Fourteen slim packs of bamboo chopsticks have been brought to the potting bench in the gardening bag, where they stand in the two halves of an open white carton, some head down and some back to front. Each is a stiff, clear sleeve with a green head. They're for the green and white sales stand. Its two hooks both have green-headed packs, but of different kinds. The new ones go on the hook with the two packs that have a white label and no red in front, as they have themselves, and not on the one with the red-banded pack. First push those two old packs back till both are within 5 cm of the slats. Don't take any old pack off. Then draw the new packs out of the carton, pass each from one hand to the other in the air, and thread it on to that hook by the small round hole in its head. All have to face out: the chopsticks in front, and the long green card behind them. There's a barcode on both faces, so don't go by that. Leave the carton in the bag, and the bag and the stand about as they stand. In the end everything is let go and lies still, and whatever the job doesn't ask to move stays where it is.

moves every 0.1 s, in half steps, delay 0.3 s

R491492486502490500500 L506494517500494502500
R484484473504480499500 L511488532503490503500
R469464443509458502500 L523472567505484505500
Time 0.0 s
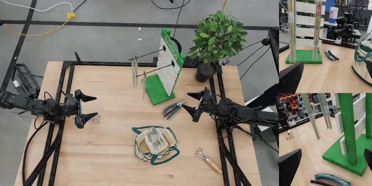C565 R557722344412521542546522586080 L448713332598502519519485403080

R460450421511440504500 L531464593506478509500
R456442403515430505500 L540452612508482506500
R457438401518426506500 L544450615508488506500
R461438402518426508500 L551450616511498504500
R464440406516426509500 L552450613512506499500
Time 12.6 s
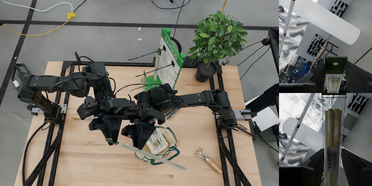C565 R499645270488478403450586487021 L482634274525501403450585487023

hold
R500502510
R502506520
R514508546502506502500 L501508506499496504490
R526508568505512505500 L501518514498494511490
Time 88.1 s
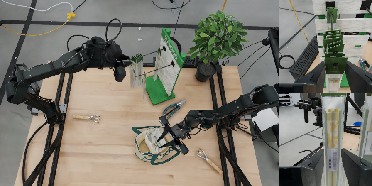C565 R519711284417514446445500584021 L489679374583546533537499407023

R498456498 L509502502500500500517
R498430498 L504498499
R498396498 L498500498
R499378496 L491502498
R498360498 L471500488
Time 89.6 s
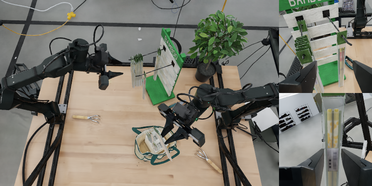C565 R517654278433506426436546562021 L482668354593537503498513401045

R474472485463464480490 L506440382532574468500
R473478488471464480490 L501440385529572465500
R473482490475464481490 L494442384527570463500
R472482492482466484490 L488442384524570460500
R471486490486466485490 L482442383521570456500
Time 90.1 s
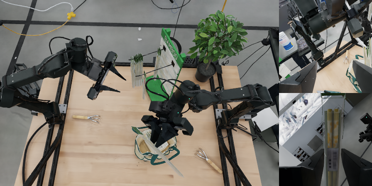C565 R509648273457487411438576519021 L485652325585518450448545427045

R473488490489468486490 L476446386518570455500
R471494490491470488490 L471448390516568453500
R476494493496476491490 L470458411511556459500
R483494496499482494490 L474470430509544465500
R491498498500490498490 L485484462504526481500
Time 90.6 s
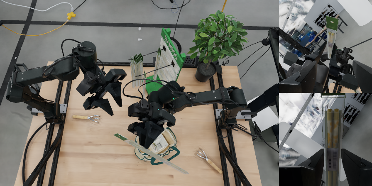C565 R502645271481478404447584492021 L481638295545504411440576474045

R496502499 L492492483502512491500
hold
hold
hold
hold
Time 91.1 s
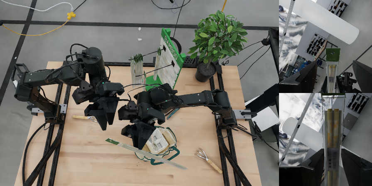C565 R499645270488478403450586486021 L478633285525502403449585488045

hold
L504502491500500500491
L508504482500500500491
L515504466500500500494
L522506454
L521504456
L516502462
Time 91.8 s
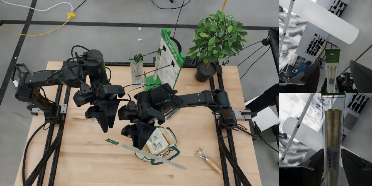C565 R499645270489478403450586486021 L479634282525502403450586489037

L509500477502500500476
L503498487502500500476
L501498496500500500485
L500500498500500500490
R500500500500500500516 L498500500500500498490
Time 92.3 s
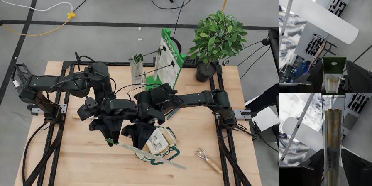C565 R499645270489478403450586487021 L483635273526503403449585489023

R500500502500500500516 L500500500500500500490
R500498502500500500512
hold
R501502506
R502504516
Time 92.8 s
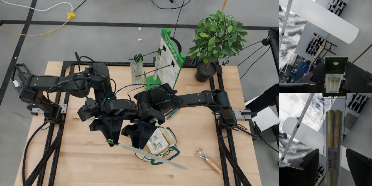C565 R499645270489478403450586487035 L483635273525503403449585489023

R511508539500504502500 L499506506499496504490
R520510559503508503500 L501512512498494511490
R540514577508520510500 L507528541497478523490
R556514584512530516500 L513540569495464532490
R560524575513536520500 L521548600491448543490
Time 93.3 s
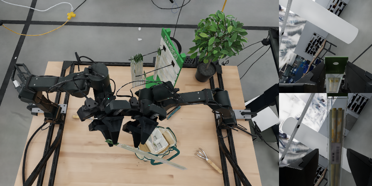C565 R501646277486478403448585488035 L483636274527503404447584488023

R558534559513536522500 L522546614488438546490
R546546539514534524500 L515548620484434549490
R533552527512534524500 L510552617478436550490
R520562514513532522500 L503556612472436549490
R512564508515532523500 L500558611470436548490
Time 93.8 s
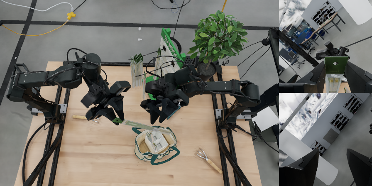C565 R516652294462484409435575514035 L487647299564513424434560454023

R505568503520534524500 L495556612469434544490
R502572500524534523500 L492554617468432540490
R502580502532534522500 L489554622471428533490
R501584506540536522500 L488552628474426529490
R505590513548536520500 L489550632478424521490
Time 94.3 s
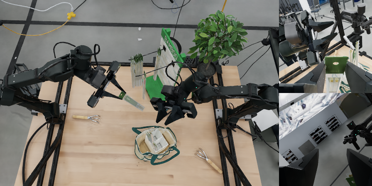C565 R519668296441488420430556544035 L485662328588530464457519412023

R507594515553534519500 L490548636481424515490
R510590516555528514500 L491542625488432509490
R510582518552524513500 L495534616491440504490
R507552515537514508500 L501522576494460501490
R504530509521508503500 L502512545498476500490
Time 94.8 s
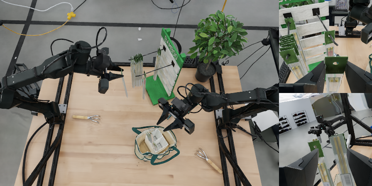C565 R521690298421506439441518579035 L481674360588544517519500402023

R500510502509502502500 L502504516500492500490
R502504500 L500502508
hold
hold
hold
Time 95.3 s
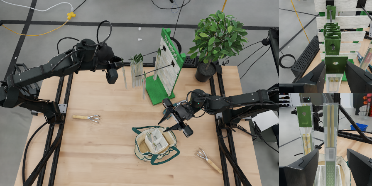C565 R522698301417514446446500584035 L481677371583545533538499407023

R495510497 L502500502
R488518492 L507502505
R478536486 L516500507
R471546480 L521500510
R469548480 L520502508
R471542480 L520502508
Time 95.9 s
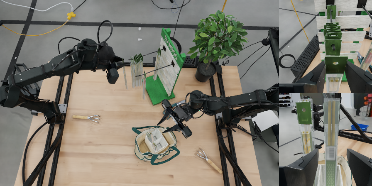C565 R520702299417514445445500583035 L482678372583545533538499407023

R476528485 L516504507
R480514486 L513504503
R486504491 L509504504
R493502495 L509502504
L507502503
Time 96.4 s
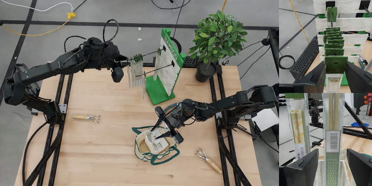C565 R514711295417514446445500584035 L487679373583545533537499407023

hold
hold
hold
hold
hold
